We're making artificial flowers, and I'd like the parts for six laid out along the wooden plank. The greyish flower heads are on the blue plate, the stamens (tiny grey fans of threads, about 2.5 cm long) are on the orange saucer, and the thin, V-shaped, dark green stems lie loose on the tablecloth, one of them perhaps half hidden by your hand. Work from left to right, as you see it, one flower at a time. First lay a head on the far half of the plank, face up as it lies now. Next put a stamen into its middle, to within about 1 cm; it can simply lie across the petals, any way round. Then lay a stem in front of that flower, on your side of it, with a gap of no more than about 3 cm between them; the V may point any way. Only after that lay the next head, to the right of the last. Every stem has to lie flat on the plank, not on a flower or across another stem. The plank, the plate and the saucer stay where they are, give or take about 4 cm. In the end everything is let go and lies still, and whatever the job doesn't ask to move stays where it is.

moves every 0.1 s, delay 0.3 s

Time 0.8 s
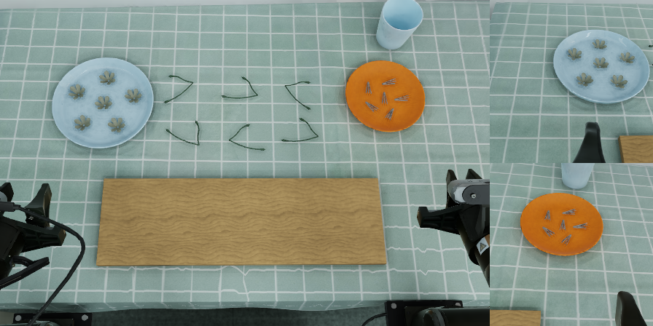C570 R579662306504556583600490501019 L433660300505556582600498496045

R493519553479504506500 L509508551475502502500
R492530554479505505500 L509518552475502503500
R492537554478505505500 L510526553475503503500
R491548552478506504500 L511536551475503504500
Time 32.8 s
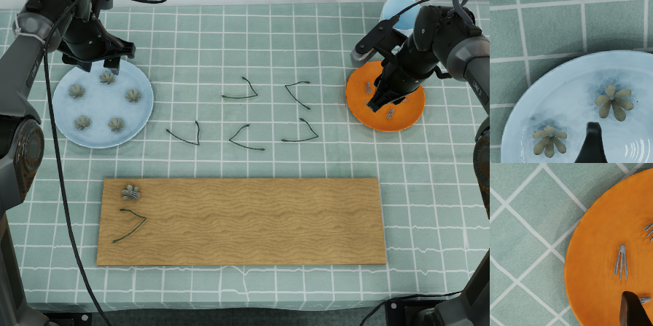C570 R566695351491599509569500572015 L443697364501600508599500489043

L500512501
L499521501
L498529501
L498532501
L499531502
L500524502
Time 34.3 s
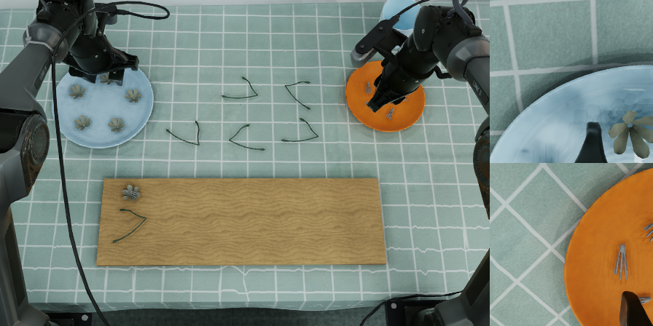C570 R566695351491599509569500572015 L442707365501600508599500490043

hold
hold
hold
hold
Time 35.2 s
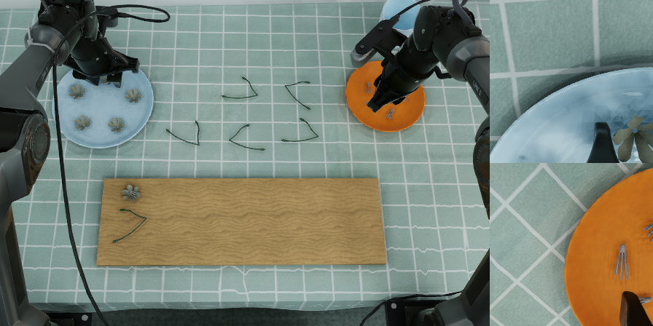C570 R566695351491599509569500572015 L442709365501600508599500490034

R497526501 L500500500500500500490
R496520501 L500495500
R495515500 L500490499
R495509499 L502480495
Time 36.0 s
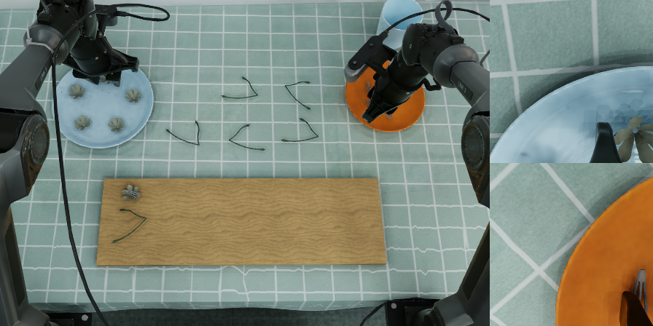C570 R566707352492599508565499576015 L442707365501600509599500490032

R496503499 L538487439499518501490
R496502498 L541493437500519500490
R497501499 L541496438501519499490
L540496439502519499490
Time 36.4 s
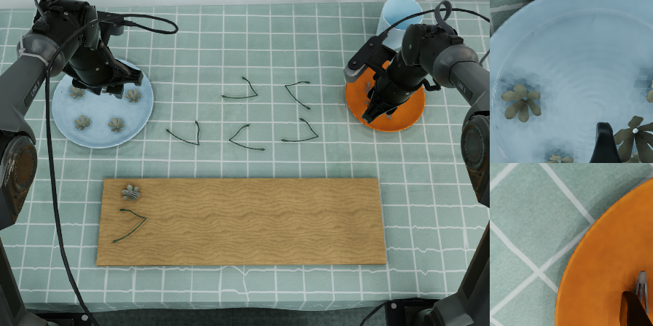C570 R566708352492599508565499576015 L447698354501600507598500482032

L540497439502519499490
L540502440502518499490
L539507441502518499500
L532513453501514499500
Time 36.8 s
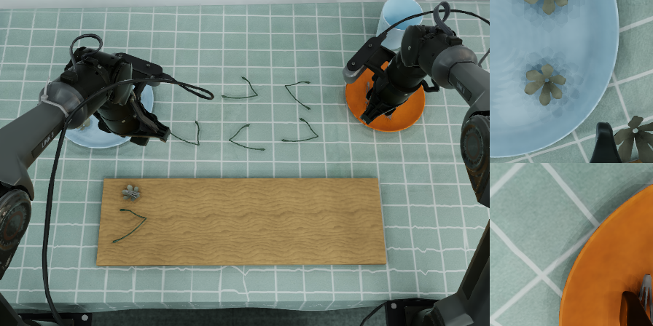C570 R566708352491599508565500576015 L461697329502600505591500459028

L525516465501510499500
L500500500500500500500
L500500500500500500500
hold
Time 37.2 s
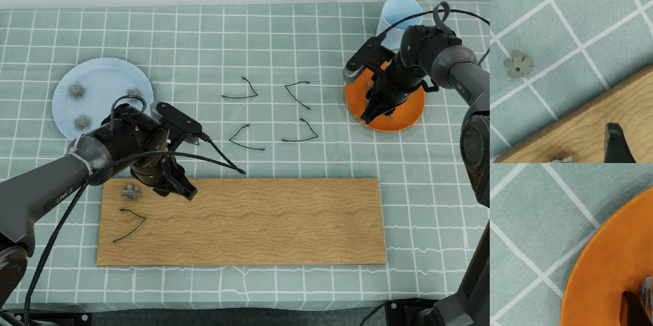C570 R566708352491599508565500576015 L473701311503600505581500441022

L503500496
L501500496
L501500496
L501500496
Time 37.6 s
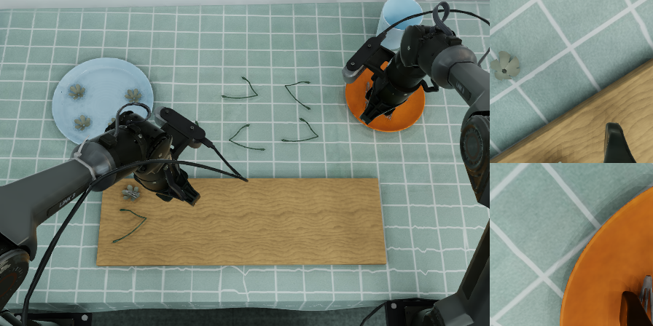C570 R566708352491599508565500576015 L474702311504600506581500441022

L501498496499501501523
L500496497499501501523
L500492498500502501511
L499488500501503502500
L500485503503511505500
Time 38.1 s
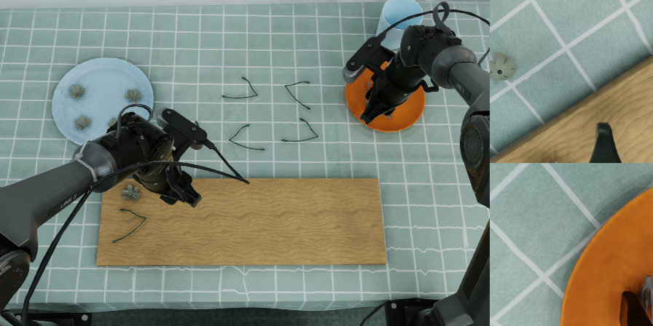C570 R565708352491599508565500576015 L474702311504600506580500441038

L500484506504517508500
L499487509505525511500
L498490511505529514500
L498493511504531516500
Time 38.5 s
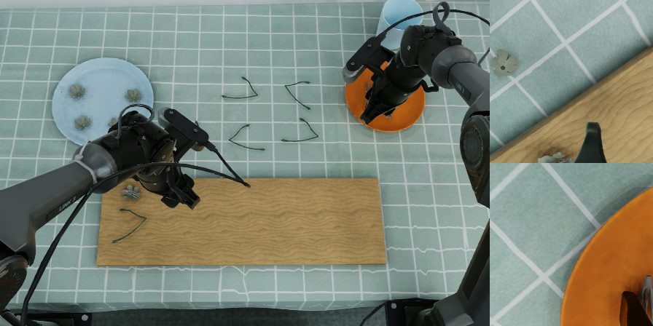C570 R565708352491599508565500576015 L474699310500600506576504436044

L498496511503532518500
L498498511502532519500
L497498512501531520500
L497498512499531521500
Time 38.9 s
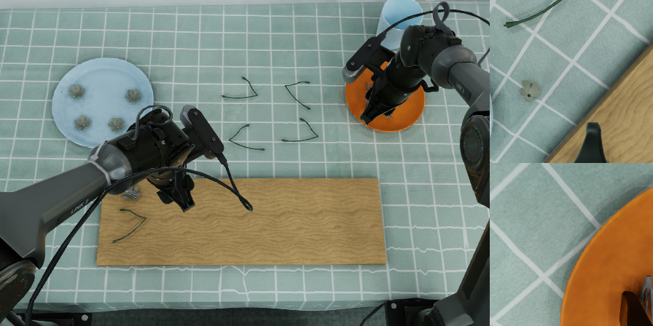C570 R565708352491599508565500576015 L473697313491599512555515418044

L497497512498530521500
L497497511497530522500
L497497511497529523500
L497497511496529524500
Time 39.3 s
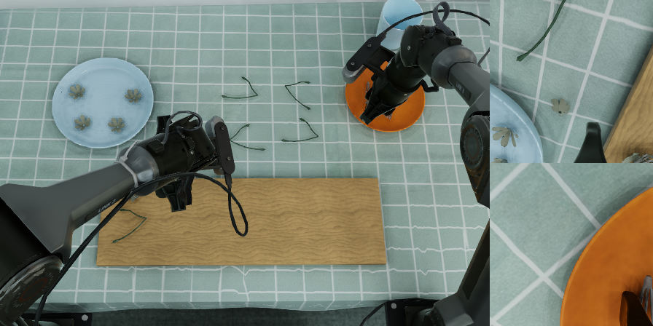C570 R565708352491599508565500576015 L472697317474595519513523404044

L497496512495528525500
L497496511494524524500
L497496510494521523500
L497496507496514517500
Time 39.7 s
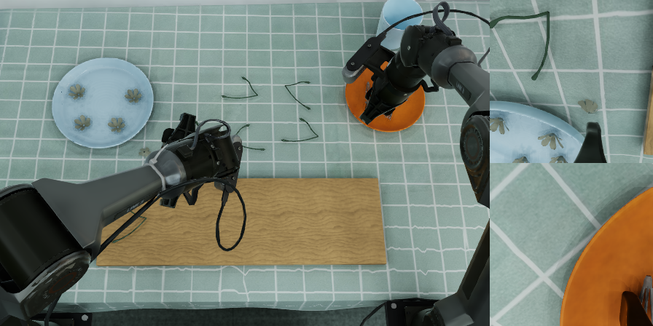C570 R565708352491599508565500576015 L471697320459587526475517405044

L498496504497509511500
L499496502499504506500
L499496502500502503500
L499497501
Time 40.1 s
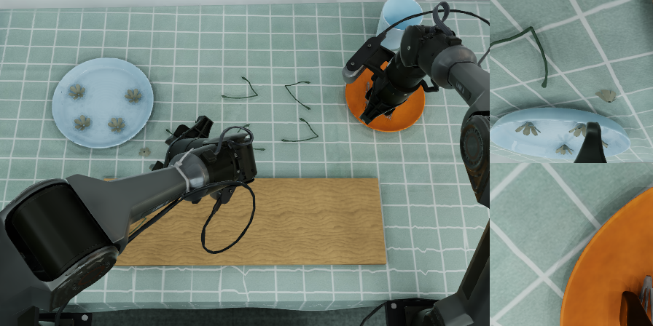C570 R565708352491599508565500576015 L471697323448580531452502412044

L499497501
L499497501
L500498500
hold
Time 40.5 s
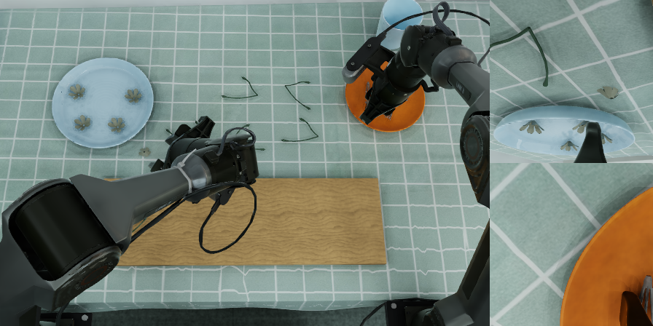C570 R565708352491599508565500576015 L470697323447578531450501413044

hold
hold
hold
L494507504
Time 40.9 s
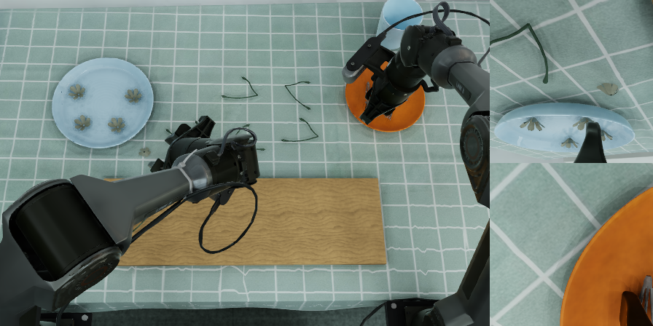C570 R565708352491599508565500576015 L470696323446578532450500414044

L488513508
L481521513
L476527516
L477528515
L481527513
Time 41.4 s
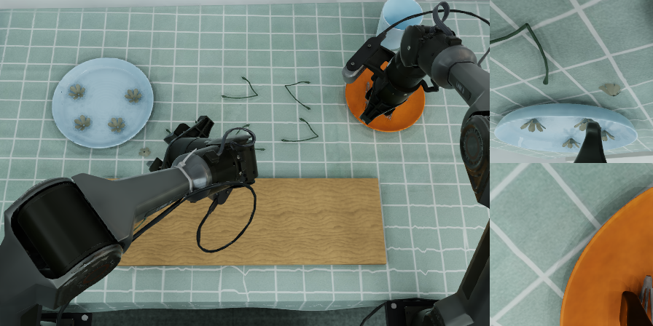C570 R565708352491599508565500576015 L469698324445577532449499414044

L487521509
L490516506
L494510503
L496507501
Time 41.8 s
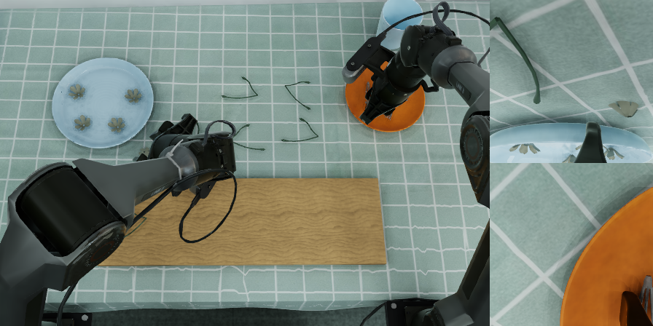C570 R565708352491599508565500576015 L462705328445577532449499414044

L498505500
L498504500
L498504499
L498504499
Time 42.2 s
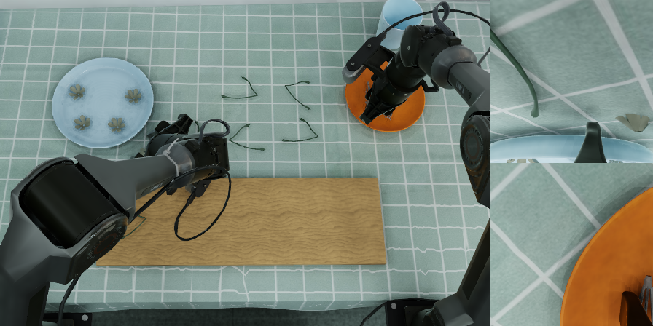C570 R565708352491599508565500576015 L460708330445577532448499414044

L498503499
hold
hold
hold
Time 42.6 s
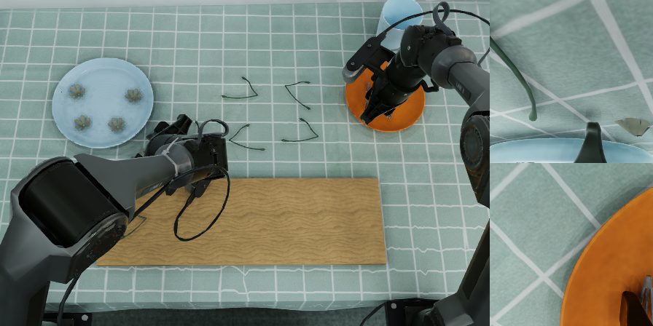C570 R565708352491599508565500576015 L460708330446577532449500414044

hold
L499501501
L499501501
L498501501500500500478
L498501501500500501478
L499501500500500501488
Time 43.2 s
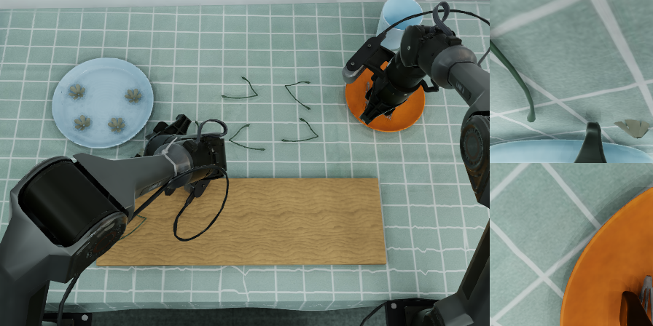C570 R565708352491599508565500576015 L460709330446578532449500414044

L499501500500500501490
L500503499
L500503499
L500503499
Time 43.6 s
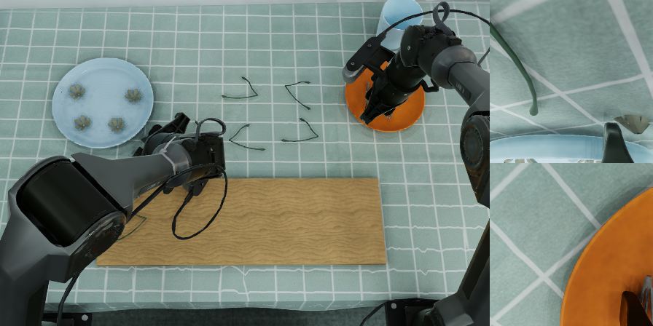C570 R565708352491599508565500576015 L459708331446577533449501414023

L500503499
L500502499
L500502499
L500502499
L500502499
L500502499
L500502499
L500502499
L500502499
L500502499499500500494
L500502499499500500494
L500502499
L500502499
L500502499
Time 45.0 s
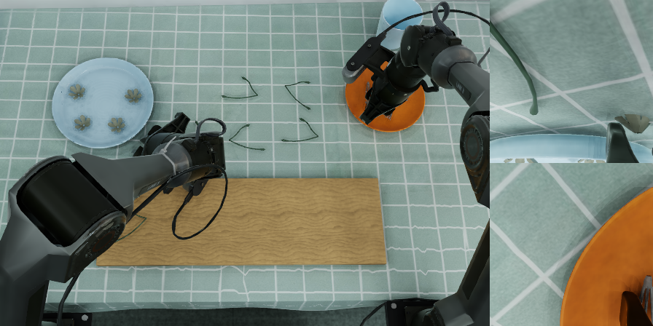C570 R565708352491599508565500576015 L459708331445577533449501414018

L500502499
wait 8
L500501499500500500492
L500501499500500500492
hold
hold
L500501499
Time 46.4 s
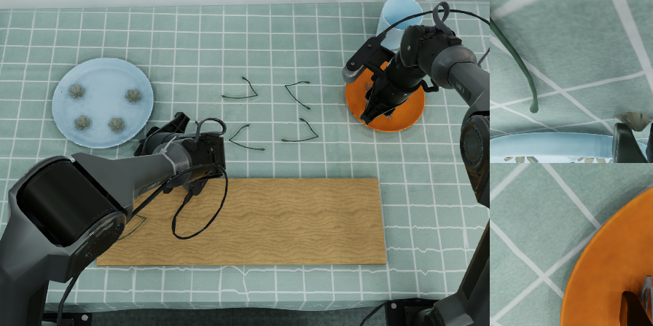C570 R565708352491599508565500576015 L459708331445577533449501414012

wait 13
L500500499
hold
L500499499
hold
L500497499
L501495499
L500491499
L500487499
L500483499
L500478500
L500479501
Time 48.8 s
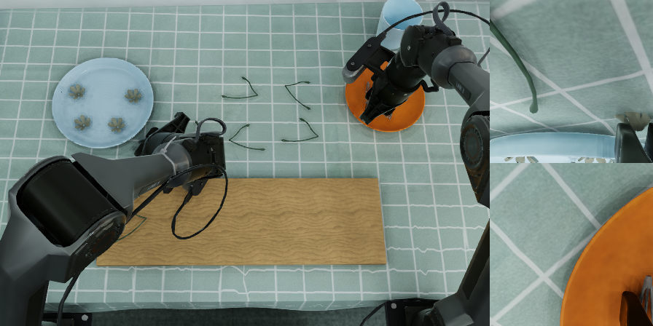C570 R565708352491599508565500576015 L459708331445577533449500414010

L500482502
L500485503
L500486503
L500486503
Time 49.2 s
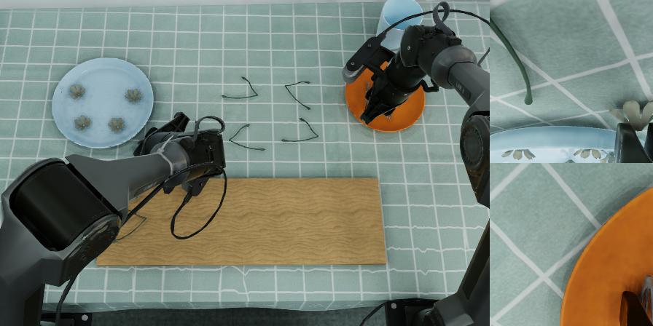C570 R565708352491599508565500576015 L459706330445578531449498414009

L500489503
L500493502
L500497501
hold
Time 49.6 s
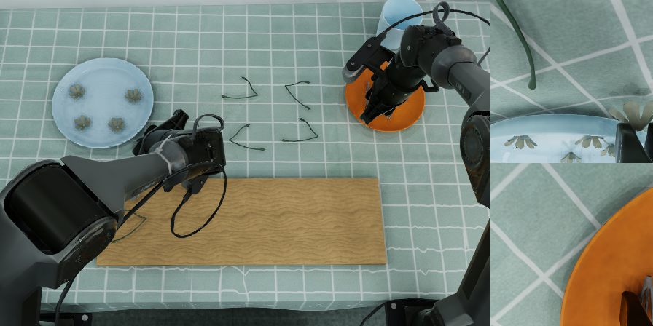C570 R565708352491599508565500576015 L459704330445577532449500414009

hold
hold
L500499500499496498500
L499499501499493496500
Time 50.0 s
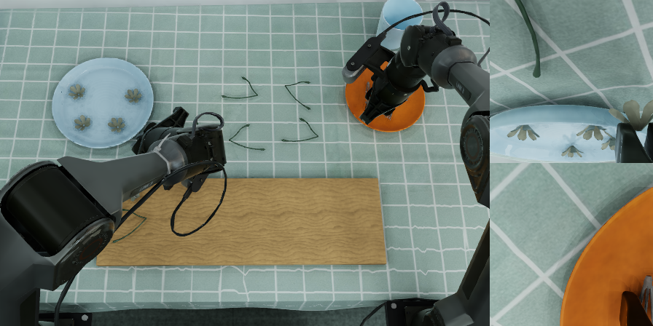C570 R565708352491599508565500576015 L459702331445577532449500414009

L500496504499480489500
L500493506498469482500
L505490510497460474500
L510490511496457469500
L516489513496460468500
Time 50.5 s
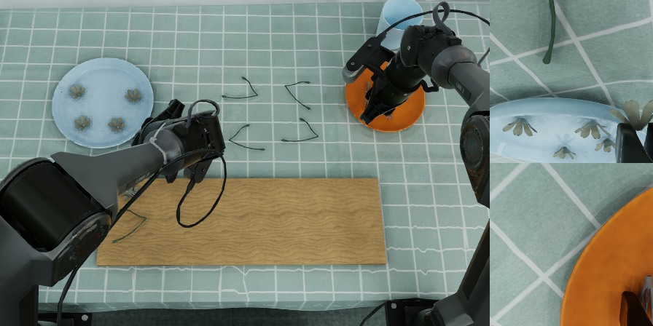C570 R565708352491599508565500576015 L459701332448581525461504408009

L520489513497465470500
L520492509497472475500
L519496506497478480500
L520499505501475484500
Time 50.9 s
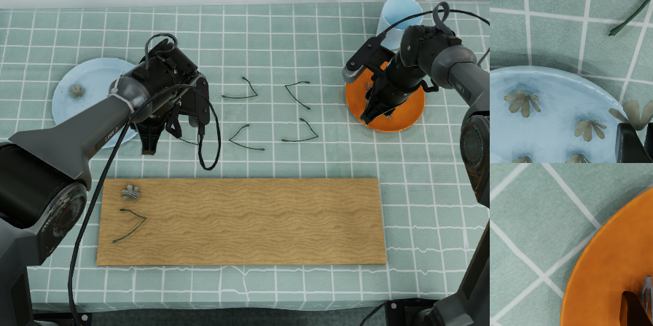C570 R565708352491599508565500576015 L461697336468594506504508400009

L521501507505470487500
L524500516513457484500
L527496527519447480500
L528494534522448475500
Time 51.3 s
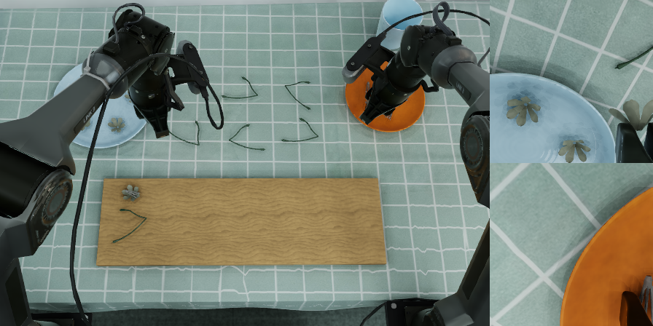C570 R565708352491599508565500576015 L467693339491600499534502406009

L527493538523453473500
L524501538524470476500
L521507537525484480500
L519514534527495483500
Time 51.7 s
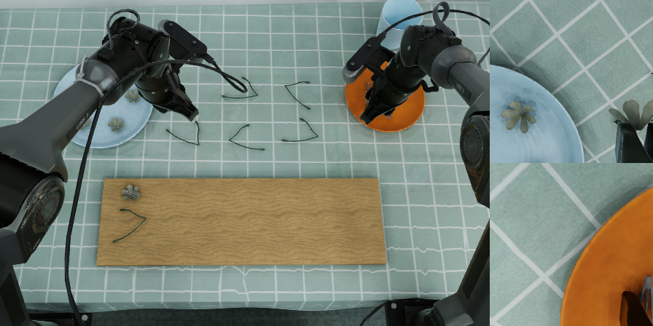C570 R565708352491599508565500576015 L475692347508598518580505440009

L517517532529498484500
L516514529531499484500
L515511527531499484500
L514507525529500485500
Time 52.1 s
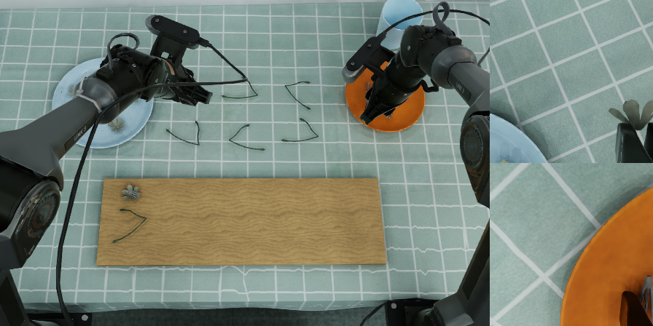C570 R565708352491599508565500576015 L480695358521586547591501457009

L513506523526500486500
L511512516521500489500
L508519510516500491500
L506516505511501494500
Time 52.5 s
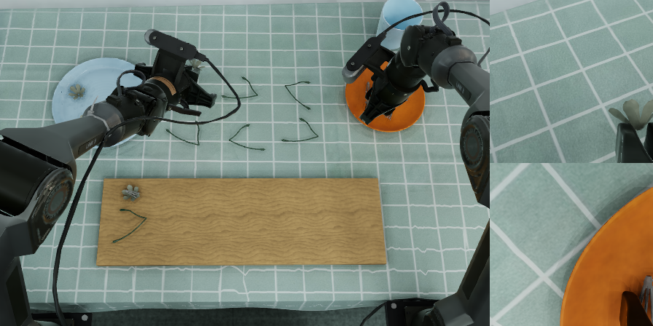C570 R565708352491599508565500576015 L484700366531563571591501459009

L505511502507501496500
L504504500504501497500
L504501499503501498500
L503500499
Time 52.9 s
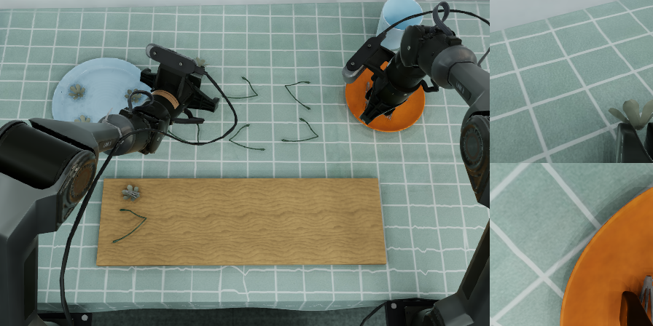C570 R565708352491599508565500576015 L485706370535549580591501459009

L503501498
L503501498
L503501498
L503501498
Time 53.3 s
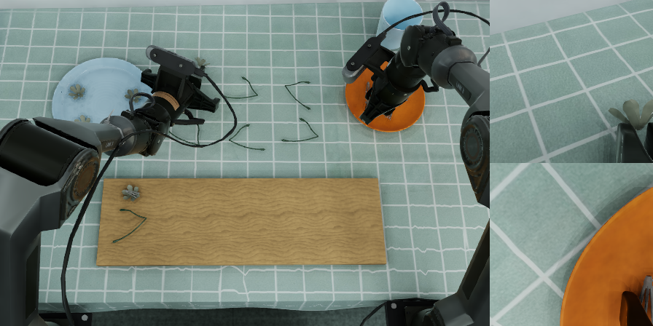C570 R565708352491599508565500576015 L485706371536547581591501459009

L503501499
L502500499
hold
hold
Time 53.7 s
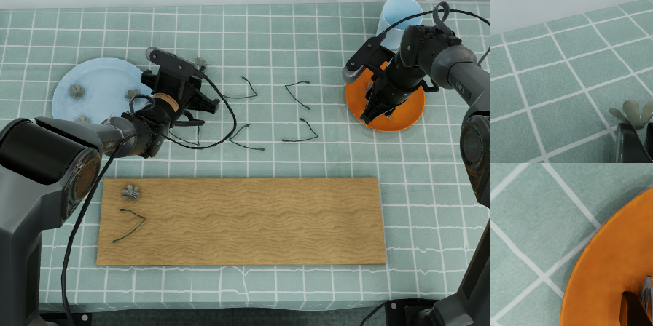C570 R565708352491599508565500576015 L485706371536546581591501459009

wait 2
L500502500
L500505500
L500507500
L500508500
L500507500
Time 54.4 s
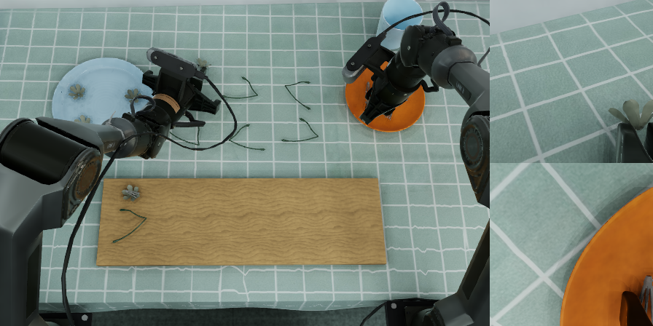C570 R565708352491599508565500576015 L486706370537546581591501458009

L500505501
L500505501
L500506500
L500507500
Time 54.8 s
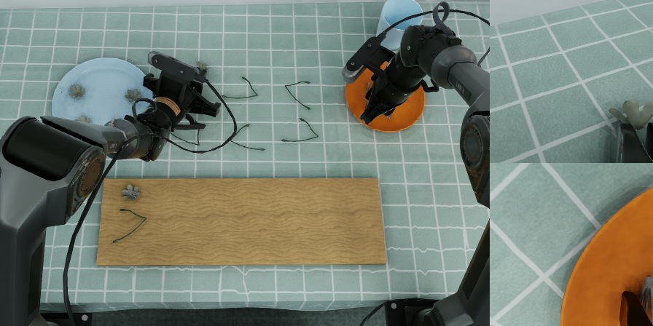C570 R565708352491599508565500576015 L486709370537546581591501458009

L500507500
L499508500
L499509499
L499509499
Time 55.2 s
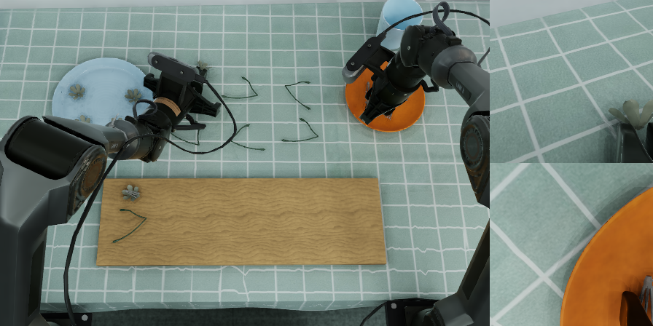C570 R565708352491599508565500576015 L486709370537544582591501458009

L499509499
L500500500500500500500
hold
hold
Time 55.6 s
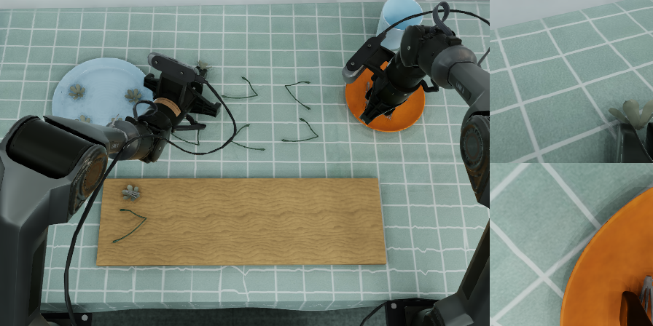C570 R565708352491599508565500576015 L486709371537543582591501458009

hold
L500501500500500500540
L500501500500500500540
L500500500500500500526
L500498500500500500507
hold
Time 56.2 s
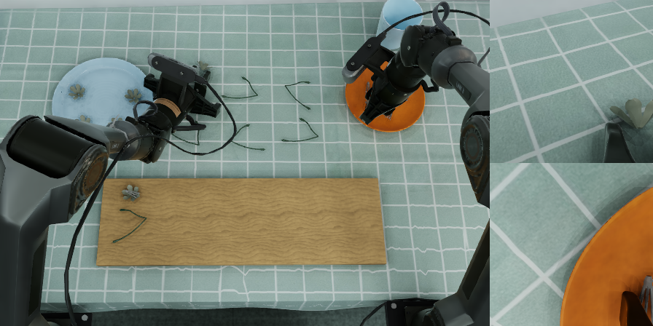C570 R565708352491599508565500576015 L486709371537543582591501458022

hold
hold
hold
hold
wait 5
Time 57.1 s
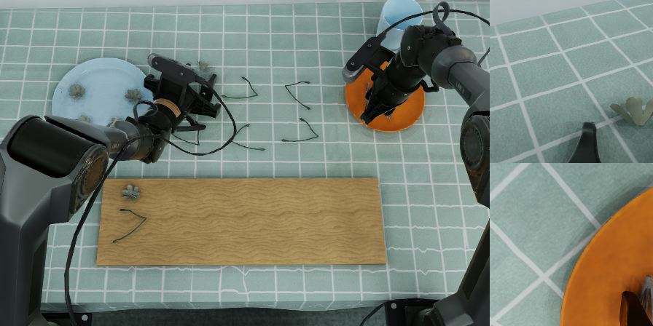C570 R565708352491599508565500576015 L486709370537544582591501458048

hold
L500495498497500501500
L499489497494499502500
L501482499488499505500
L502479503483500508500
L504478509479500511500
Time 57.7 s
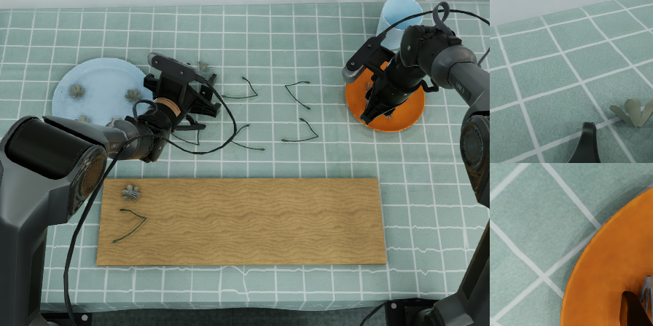C570 R565708352491599508565500576015 L486709370537545581591501458048

L505479513476499512500
L505487514475499513460
L505494514474499513460
L503507511476500512475
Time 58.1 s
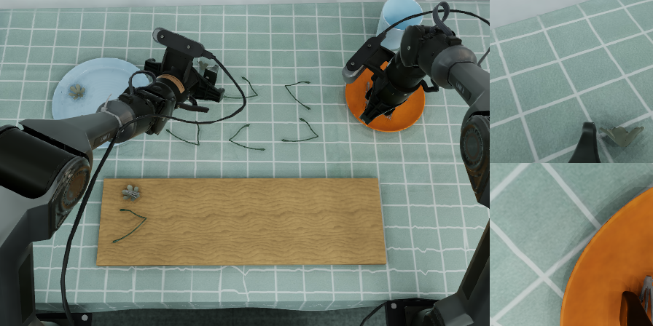C570 R565708352491599508565500576015 L487701371532563571591500458048

L502517507477500512494
L500522502482500510500
L498522500486500507500
L498518496492501504500
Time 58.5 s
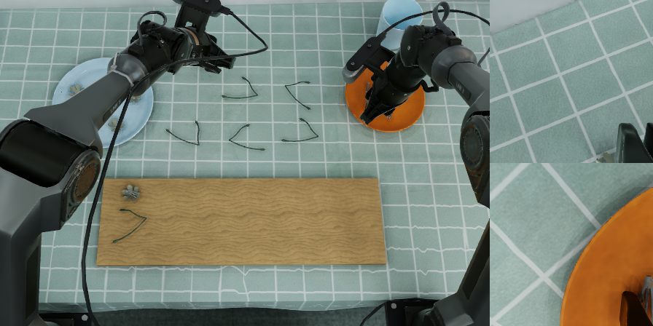C570 R565708352491599508565500576015 L490697377524581554591500459007

L497513495496501502500
L496508494
L495506492
L495502492
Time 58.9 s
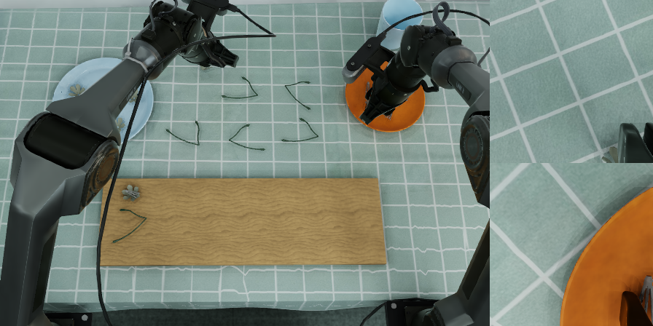C570 R565708352491599508565500576015 L489703377517590539591501459006

L496498493
L496496493
L495495492
L496491493
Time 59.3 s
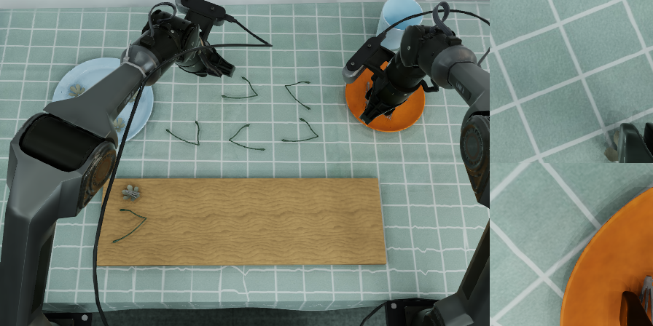C570 R565708352491599508565500576015 L487706372516592536591501459006

L496486494
L496481494502500499539
L496478493502500499539
L494481491501500499524
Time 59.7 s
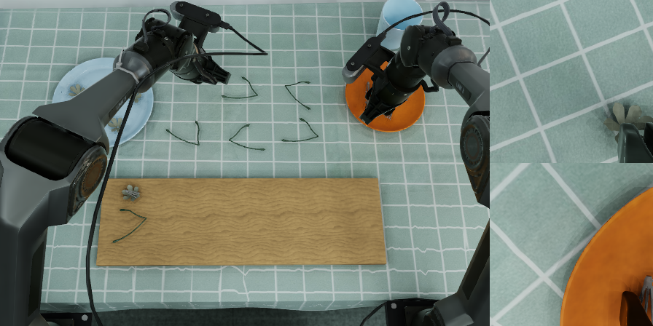C570 R565708352491599508565500576015 L486705368516592536591501459006

L493486488500501500505
L495493491
L496498495
L498500499
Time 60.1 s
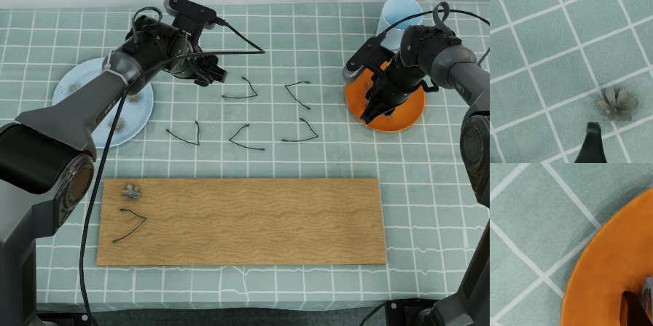C570 R565708352491599508565500576015 L484698366517591538591501459044

hold
hold
hold
L501507504496500502500
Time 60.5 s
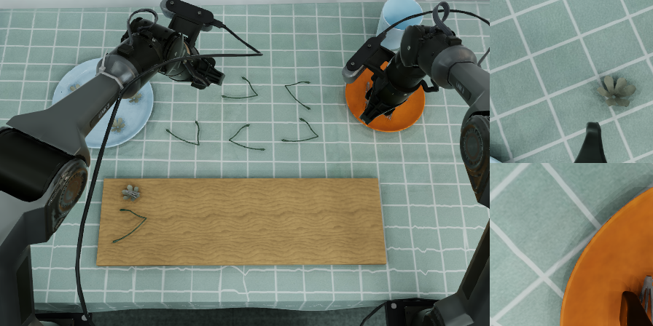C570 R565708352491599508565500576015 L484696364516591538591501459044

L503514507493500503500
L506522513486500506500
L507528516481500509500
L506528512485500507500
L503528505490499505500
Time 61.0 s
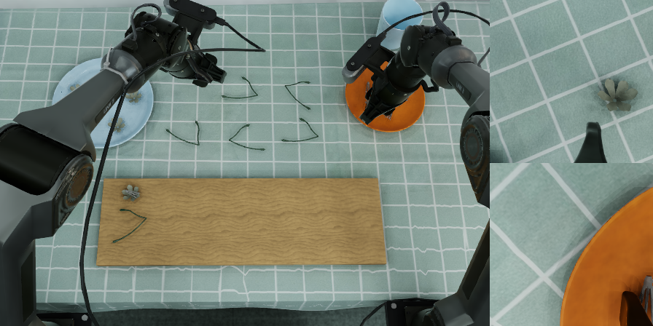C570 R565708352491599508565500576015 L485698366515593534591501458044

L501522503496499502500
L501515503
L500509502
L501504503
